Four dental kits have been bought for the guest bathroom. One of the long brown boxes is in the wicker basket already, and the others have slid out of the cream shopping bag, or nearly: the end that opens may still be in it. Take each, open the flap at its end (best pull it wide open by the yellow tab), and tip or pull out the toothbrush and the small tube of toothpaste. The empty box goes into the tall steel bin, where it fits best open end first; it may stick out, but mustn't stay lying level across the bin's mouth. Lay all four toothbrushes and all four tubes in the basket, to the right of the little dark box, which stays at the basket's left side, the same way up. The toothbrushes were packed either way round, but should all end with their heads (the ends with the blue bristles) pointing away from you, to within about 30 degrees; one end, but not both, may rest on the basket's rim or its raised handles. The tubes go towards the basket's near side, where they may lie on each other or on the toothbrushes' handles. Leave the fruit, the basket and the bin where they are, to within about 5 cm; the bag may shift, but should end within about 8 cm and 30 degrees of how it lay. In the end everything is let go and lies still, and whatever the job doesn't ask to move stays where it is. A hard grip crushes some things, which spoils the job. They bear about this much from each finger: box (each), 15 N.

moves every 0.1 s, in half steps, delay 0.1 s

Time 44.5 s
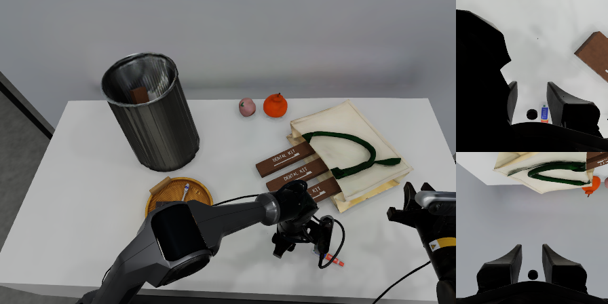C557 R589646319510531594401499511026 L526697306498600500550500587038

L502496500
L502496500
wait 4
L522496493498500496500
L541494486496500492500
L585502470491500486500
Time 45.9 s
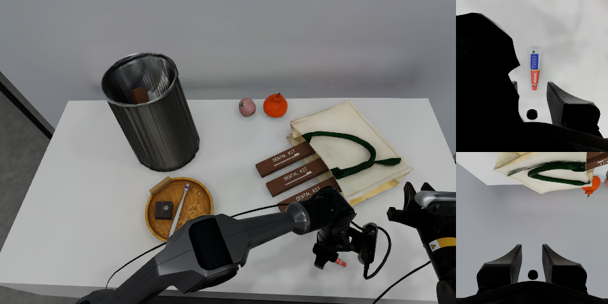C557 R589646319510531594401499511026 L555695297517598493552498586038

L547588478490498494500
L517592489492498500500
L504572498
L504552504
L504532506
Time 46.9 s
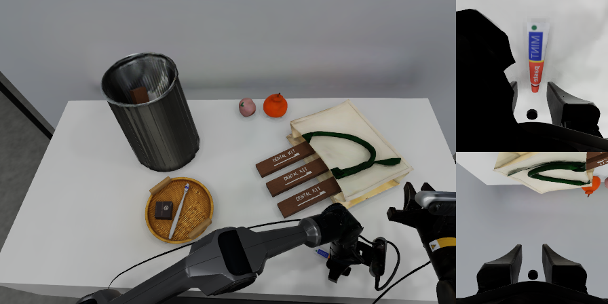C557 R589646319510531594401499511026 L563711292521597486551501586038

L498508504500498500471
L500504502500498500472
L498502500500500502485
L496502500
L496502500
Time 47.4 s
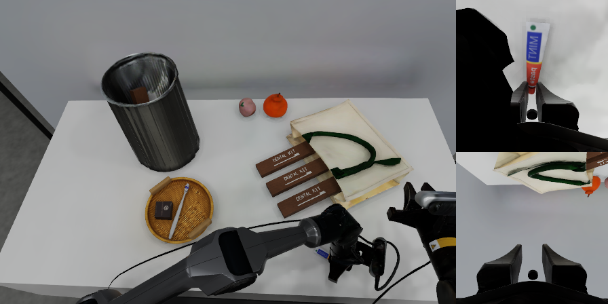C557 R589646319510531594401499511026 L563711292521597487551501586010

hold
hold
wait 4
L500500500500500500521
L500500500500500500521
L500484502500500500510
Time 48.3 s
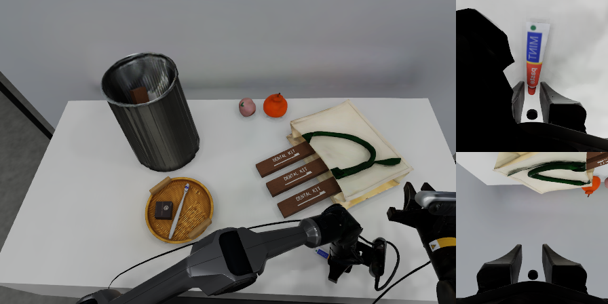C557 R589646319510531594401499511026 L563712292521597487551501586025

L500466502
L496420504500496496500
L494376506500494492500
L463384528502494492508
L428414544502498496508
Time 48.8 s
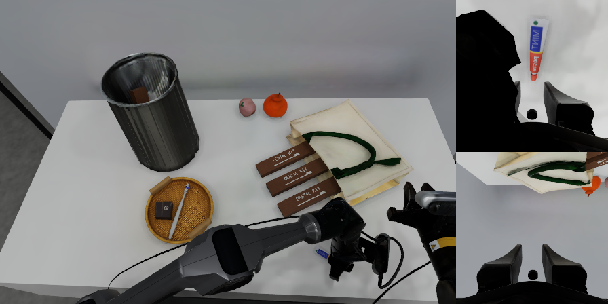C557 R589646319510531594401499511026 L562701293521597486550501586032

L426472542500500502506
L448508535500502502500
L477510517
L494500502
L504492498
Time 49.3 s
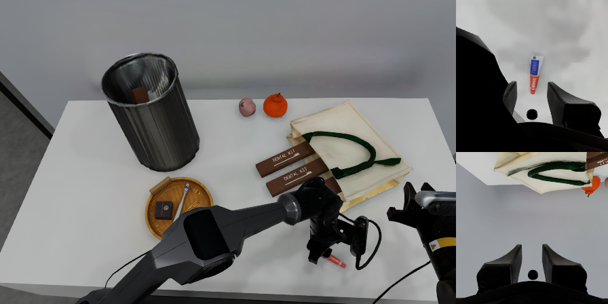C557 R589646319510531594401499511026 L550697300518597486550503586039

L508488498
L506488498
L506488498
L506490498
L504494500
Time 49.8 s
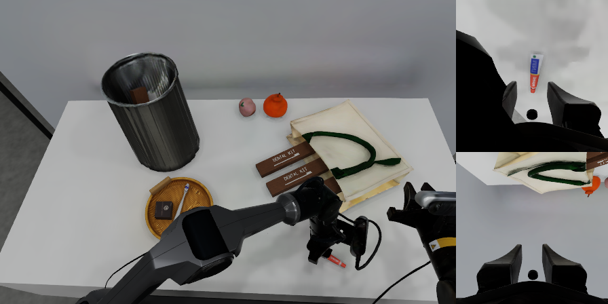C557 R589646319510531594401499511026 L550696300520597486550502586039

hold
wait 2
L512508493
L525516487
L551534473
L570552461
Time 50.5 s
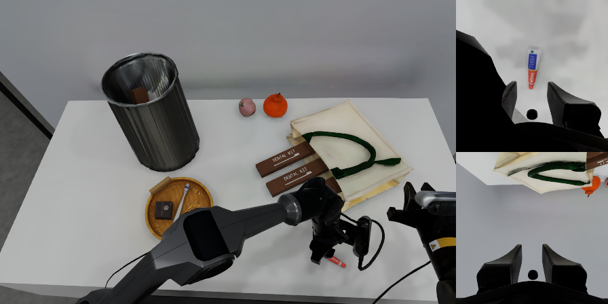C557 R589646319510531594401499511026 L553696299522597487550500586039

L560568459
L542574466
L519568483
L506558496
L498536500
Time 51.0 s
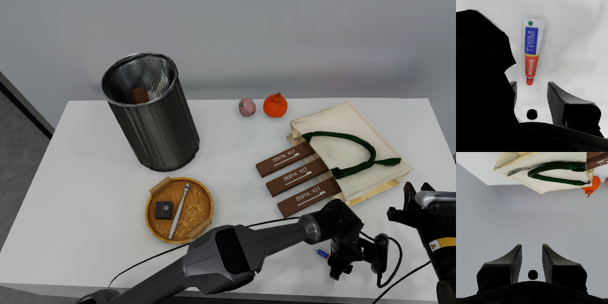C557 R589646319510531594401499511026 L563708293522597486551501586039

L498520502
L502508504
L502508504
L502508502
L502508502
L500508502502500500470
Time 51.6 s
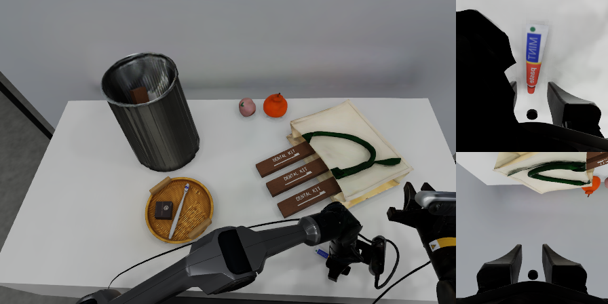C557 R589646319510531594401499511026 L563711293521597486551502586039

L500506500502500500470
L500504498500500500484
L498504498
L496504496
L496502496
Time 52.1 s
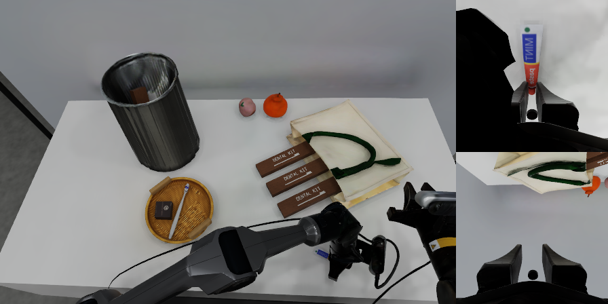C557 R589646319510531594401499511026 L563711293521597487550500586010

L496504498
L498504498
L498502498
L498502498
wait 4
L498502498500500500526
L500502500500500500526
L490502504502498504514
L481498511506496506500
L471498517508494510500
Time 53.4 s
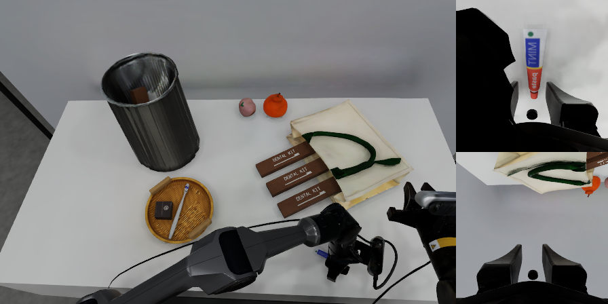C557 R589646319510531594401499511026 L562713293519597487550502587036

L463496524511494513500
L475494521508496510500
L485494517506498506500
L493494512
L494494510
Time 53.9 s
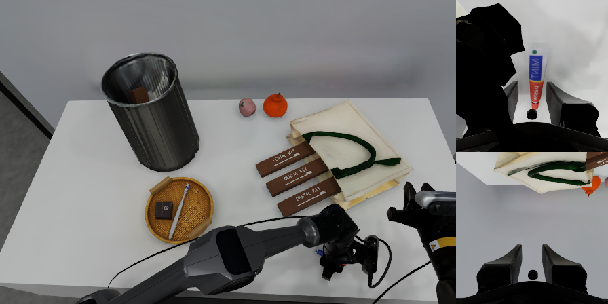C557 R589646319510531594401499511026 L558713295515599491548501588036

L494494510
L494494510
L496494508502500500474
L498494506500498500474
L500494504500498498487
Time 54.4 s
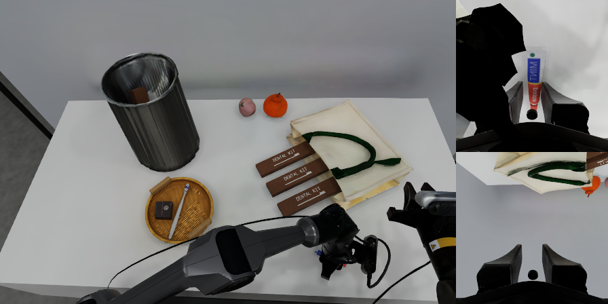C557 R589646319510531594401499511026 L557713295513599492548501588019

L502496502500500498495
L502496504500500498495
L502496504500500498495
L504496502500500498505
L504496502
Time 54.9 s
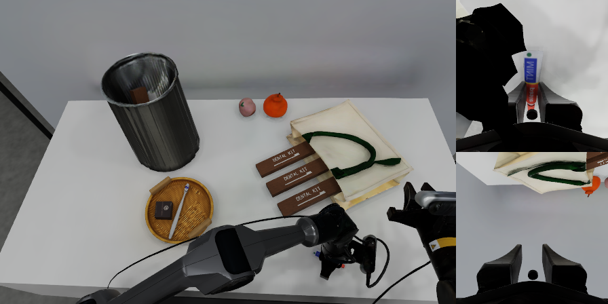C557 R589646319510531594401499511026 L557713296513599492548501588015

L504496500
L504496500
L504496500
L504496500
L504496500
L504496500
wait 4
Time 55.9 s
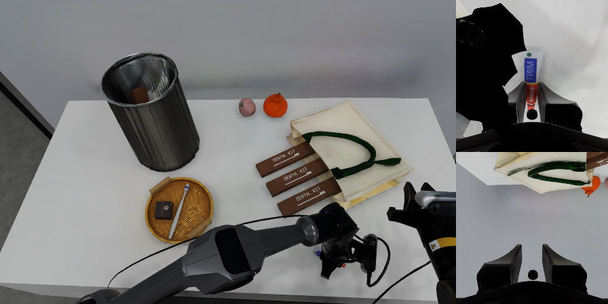C557 R589646319510531594401499511026 L557712296514599492548501588015

hold
L500484500
L500466500
L490432502500494500500
L480408507500490500500
L437410523496466504500
L396428537490446508500
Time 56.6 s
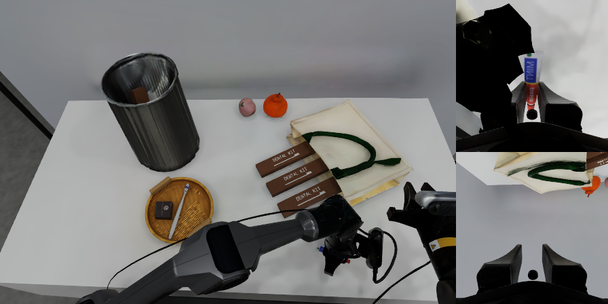C557 R589646319510531594401499511026 L557700296516598492545500589015

L360470549489428513500
L351500557489420511500
L347518556490416508500
L347522556492416506500
L348512554496418502500
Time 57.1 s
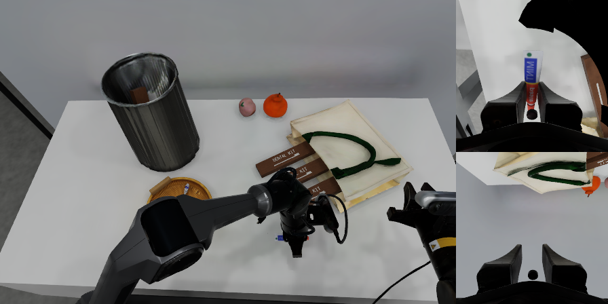C557 R589646319510531594401499511026 L528693306512599492496508600015

L348504552498418498500
L348496550500420496500
L348490548500420496500
L346494546502418494500
L346500544502416494500
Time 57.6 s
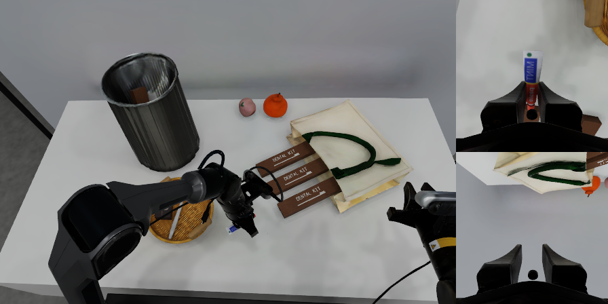C557 R589646319510531594401499511026 L496691318516599499443510581015

L348524542502418496500
L352544539502418498500
L389566527500438500500
L425578518500458500500
L462578506500480502500
